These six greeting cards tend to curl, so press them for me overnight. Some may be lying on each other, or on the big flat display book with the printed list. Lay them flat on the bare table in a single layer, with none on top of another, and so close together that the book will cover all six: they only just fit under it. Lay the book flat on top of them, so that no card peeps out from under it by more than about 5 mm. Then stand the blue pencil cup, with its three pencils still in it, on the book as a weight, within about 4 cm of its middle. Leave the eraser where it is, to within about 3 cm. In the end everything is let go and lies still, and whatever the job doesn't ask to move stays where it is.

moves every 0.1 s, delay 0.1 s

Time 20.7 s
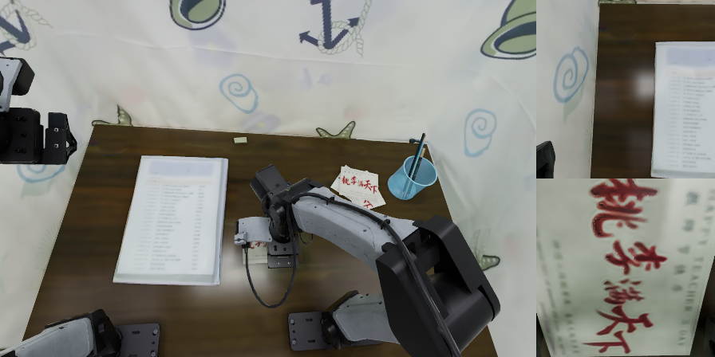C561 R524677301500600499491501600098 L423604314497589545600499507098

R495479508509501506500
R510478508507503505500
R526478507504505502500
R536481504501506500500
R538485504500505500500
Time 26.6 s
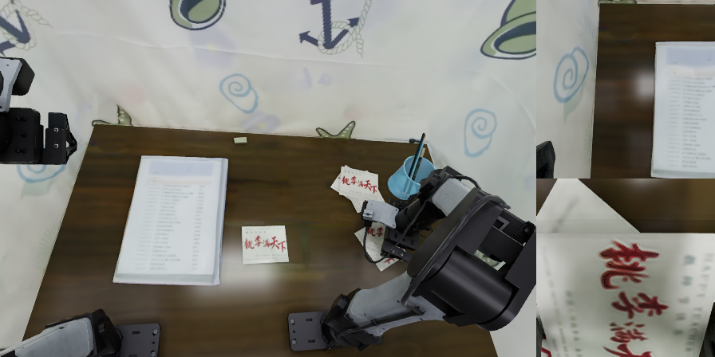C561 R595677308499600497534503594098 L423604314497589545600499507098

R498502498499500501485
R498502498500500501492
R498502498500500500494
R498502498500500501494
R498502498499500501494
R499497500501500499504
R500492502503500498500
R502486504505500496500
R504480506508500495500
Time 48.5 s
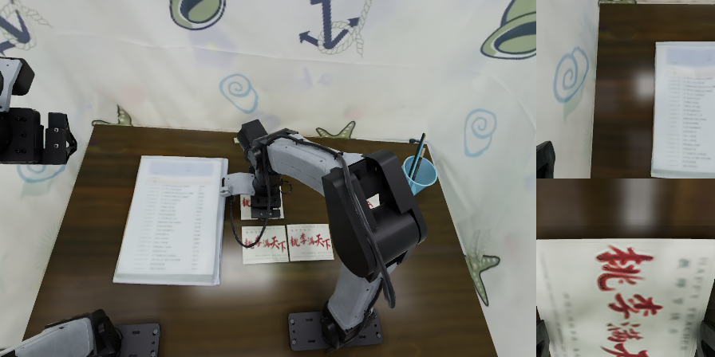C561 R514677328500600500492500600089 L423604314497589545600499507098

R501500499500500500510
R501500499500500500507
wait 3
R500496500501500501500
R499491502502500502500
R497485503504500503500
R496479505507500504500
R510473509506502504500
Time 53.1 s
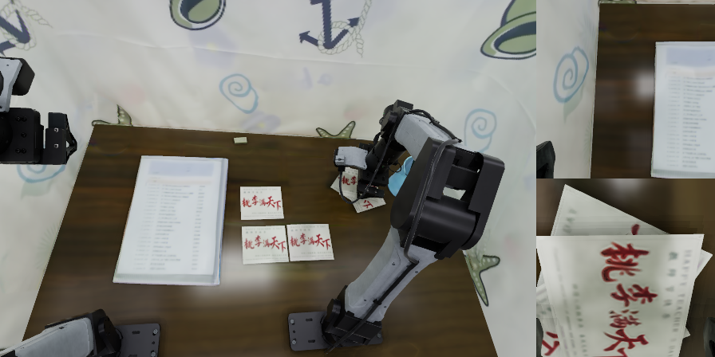C561 R581673345501600502517498599098 L423604314497589545600499507098

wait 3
R500504499499500500500
R500507498498500500500
R500509497497500500500
R500507497
R500506497498500500500
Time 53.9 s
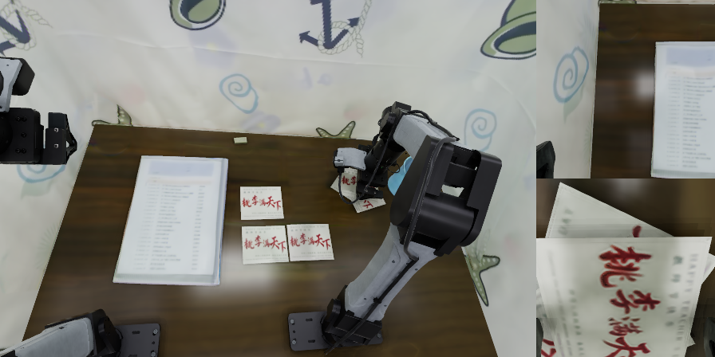C561 R581675345501600500517500599098 L423604314497589545600499507098

R499507497498500501500
R499509496497500501500
R499507496
R499504497
R499503497
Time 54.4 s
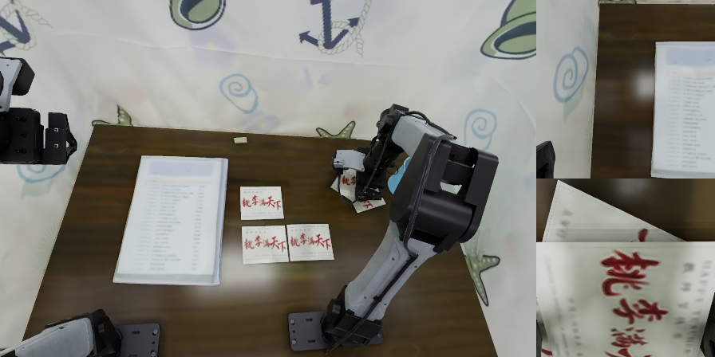C561 R581677345500600498517502599098 L423604314497589545600499507098

R499503497
R499503497
R499503497
R499503497
R499503497
R499503498
R499503498
R499503498
R499503498
R499503498
R499502498499500500485
R499503498499500500485
R500502499499500500492
R499502499499500500494
R499502499500500500494
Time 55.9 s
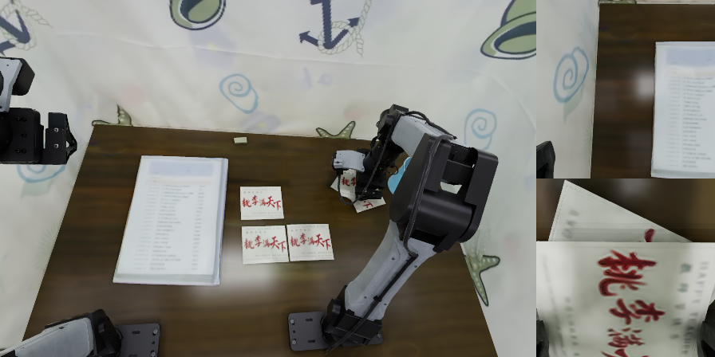C561 R581677345500600498516502599089 L423604314497589545600499507098

R500502499500500500494
R500498500501500500504
R500493502502500499500
R501487504504500499500
R501481505506500498500
R489474500506497499500
R476468495506495499500
R467462490506494499500
R471467493506495499500
R469475491505496500500
R466482486504496500500
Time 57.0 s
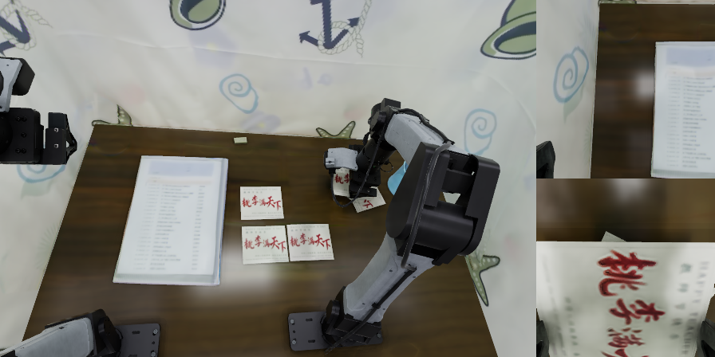C561 R574670343501600501510499600089 L423604314497589545600499507098

R457483483503495500500
R466482488504497500500
R468484489505497501500
R466488485504497501500
R461490484504496501500
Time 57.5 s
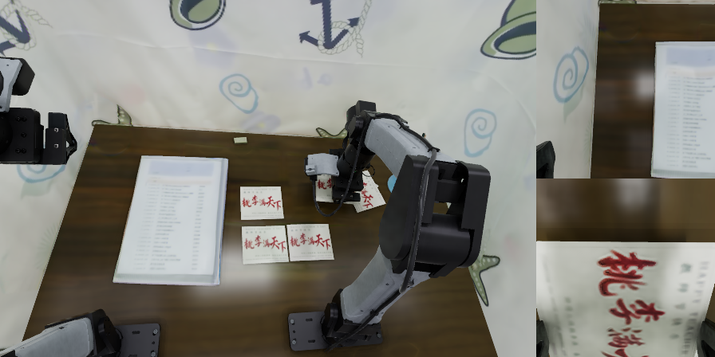C561 R559669336501600500500500600089 L423604314497589545600499507098

R467489489505497501500
R474493492505499501500
R479497493505499501500
R481499493505499501500
R483497494504499501500
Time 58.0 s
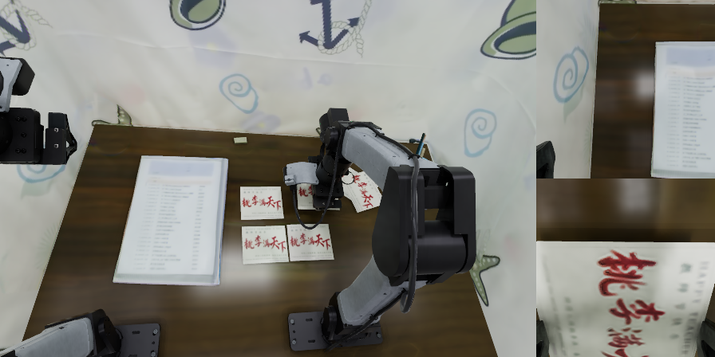C561 R548672333501600500494500600089 L423604314497589545600499507098

R485494496504500501500
R487493497505500501500
R489494497505500501500
R490494496504500501500
R490493497504499501500
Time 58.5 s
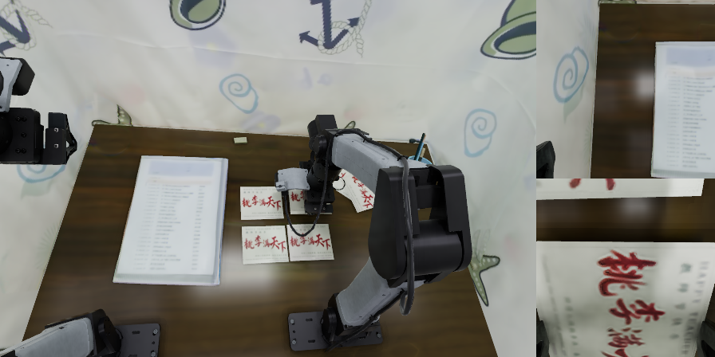C561 R545675332501600501493499600089 L423604314497589545600499507098

R489493497504499501500
R491492498504500501500
R494490499504501501500
R495489500504501501500
R496489500504501501500
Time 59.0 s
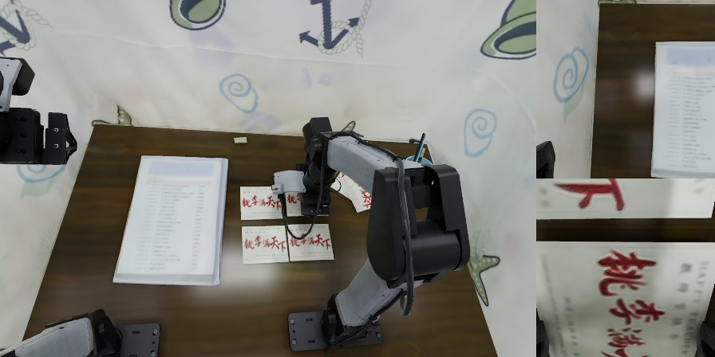C561 R543676331501600501492499600089 L423604314497589545600499507098

R496489500504501501500
R496489500504500501500
R496491501504500501500
R497494501
R499498500
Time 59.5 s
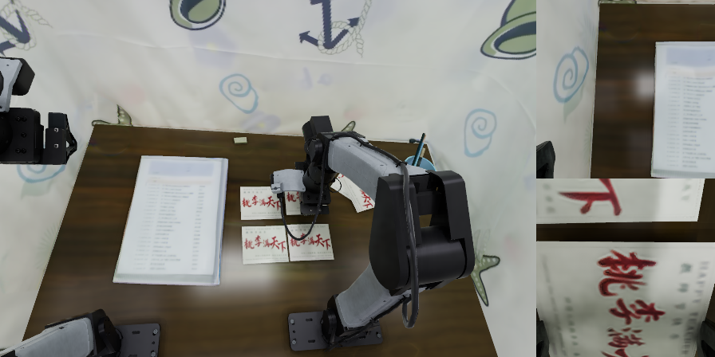C561 R542673331500600504492496600089 L423604314497589545600499507098

hold
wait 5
R500504499499500500500
R500506498498499500500
R500509497496499499500
R501511496495499499500
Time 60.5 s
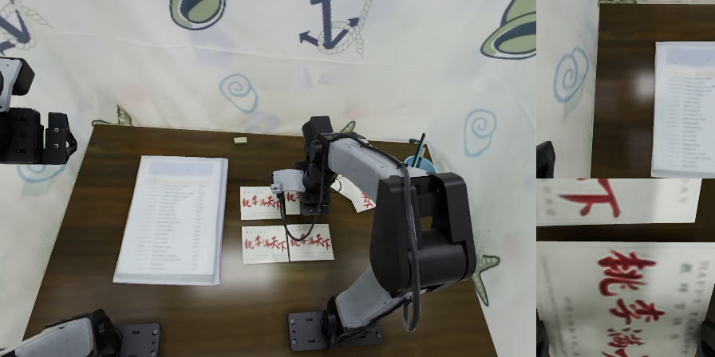C561 R542673331500600505492495600089 L423604314497589545600499507098

R501511496496499499500
R501513495495499499500
R501515495494499499500
R501514495494499499500
R501512496495499499500
R500509497496499499500
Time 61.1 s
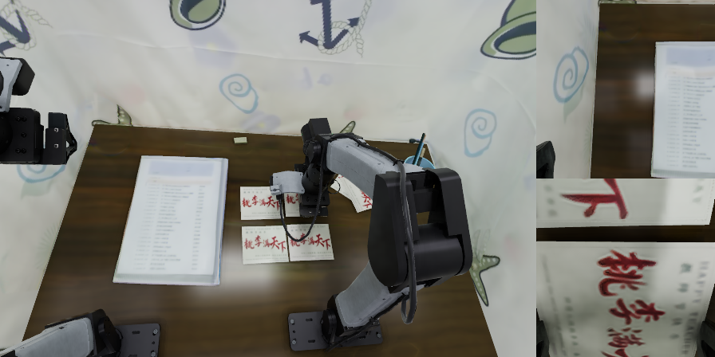C561 R542675330500600502492498600089 L423604314497589545600499507098

R500508497497499499500
R500508497497499499500
R501508497496499499500
R501507498497499500500
R500504499
hold
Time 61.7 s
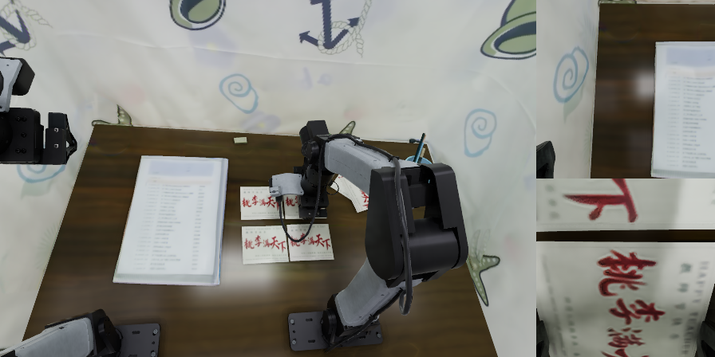C561 R542677329501600499492501600089 L423604314497589545600499507098

hold
hold
R500500501500500500514
R500500501500500500510
R500500501500500500507
hold
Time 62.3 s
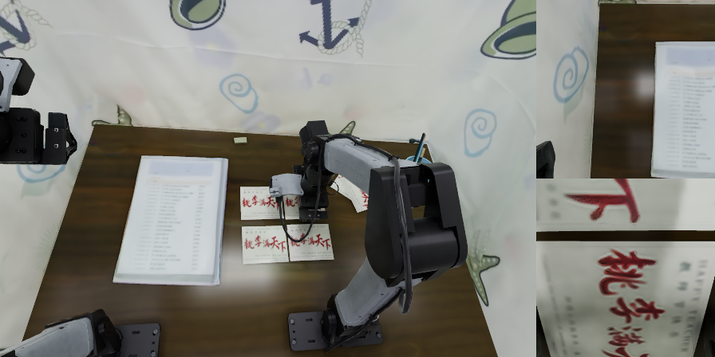C561 R542677329501600499491501600098 L423604314497589545600499507098

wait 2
R500495503502500501500
R499490504504500501500
R499484506506500501500
R498478509509500502500
R505472512508508502500
R512470513506515502500
R518473515505521502500
R522475518505526502500
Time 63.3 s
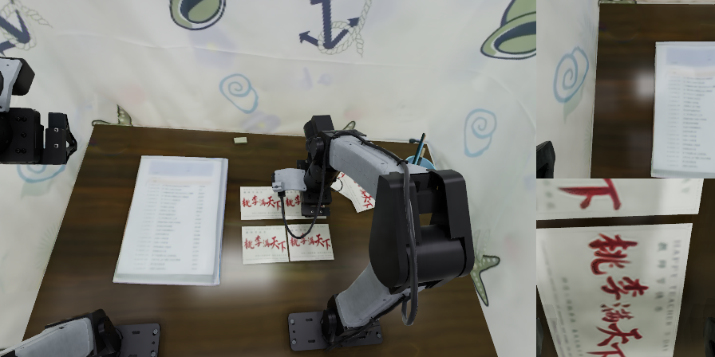C561 R545672332500600502499498600098 L423604314497589545600499507098

R524478518505527502500
R525480518504527502500
R525484516503528502500
R525488516502528502500
R525493515501528502500
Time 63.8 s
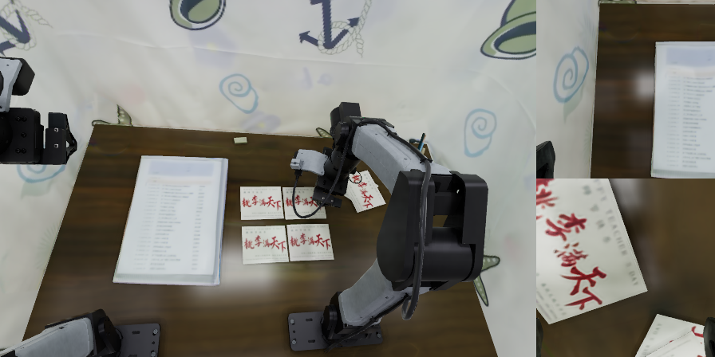C561 R555666338500600505531495595098 L423604314497589545600499507098

R526495514500528502500
R526496514500527502500
R526496515501527502500
R526497514501528501500
R526498514501528501500
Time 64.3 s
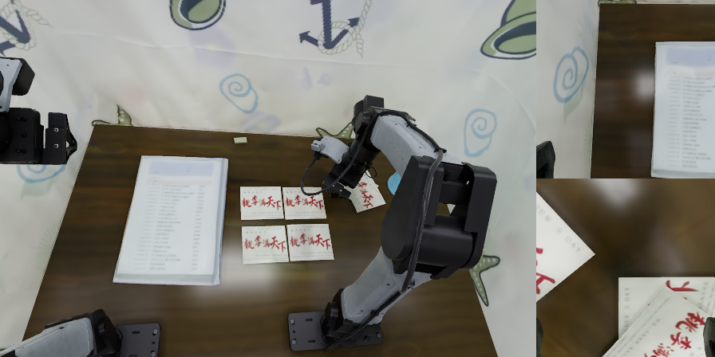C561 R565667342500600504557496582098 L423604314497589545600499507098

R526500514500528501500
R527501513500528501500
R519500509500521501500
R517501508501519501500
R515501509501518501500
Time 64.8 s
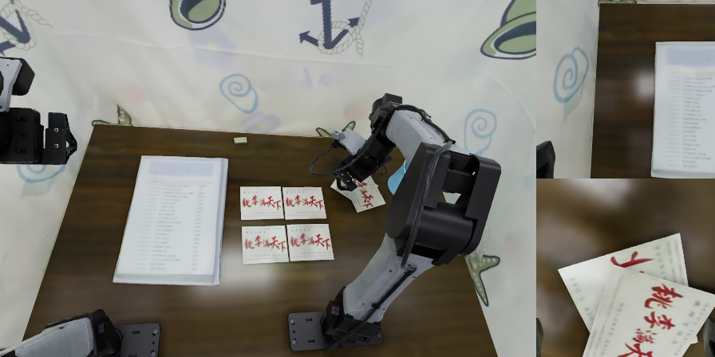C561 R575668346500600503580498561098 L423604314497589545600499507098

R516502509501518501500
R512501507501514501500
R509501505501513500500
R507502506501512500500
R508503507501512500500
